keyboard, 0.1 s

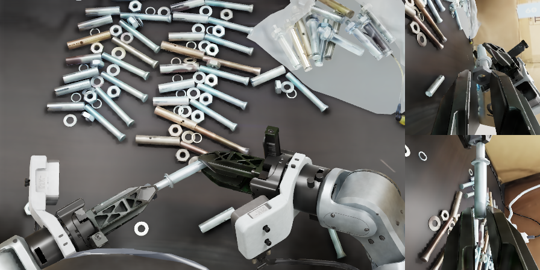R 8 669 185, -88 35 32, -13 -83 54, 10. L -59 661 149, 82 17 55, 25 -96 -8, 15. Camera 759, 0 95 31, 100 0 0

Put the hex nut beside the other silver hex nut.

R> x10 L> x15
